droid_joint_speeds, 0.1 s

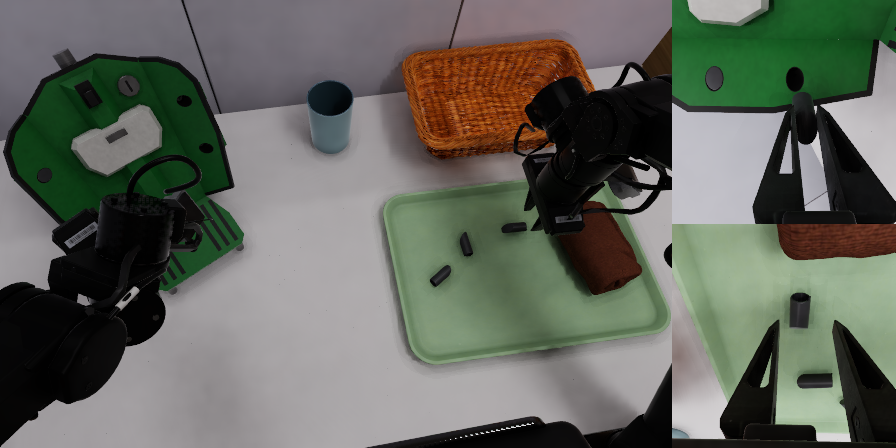R joints 7 115 -88 58 1 99, 335 -285 54, 0 0 -100, -100 5 0, 31. L joints -27 90 -59 16 46 44, 341 287 168, 75 40 -53, -43 -32 -84, 13. Camera 69 47 674, 43 -7 -90, -16 -99 0

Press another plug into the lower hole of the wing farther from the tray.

[0.00, 0.01, 0.02, -0.03, 0.00, -0.01, 0.66, 0.03, 0.00, 0.00, 0.01, -0.01, 0.01, 1.00]
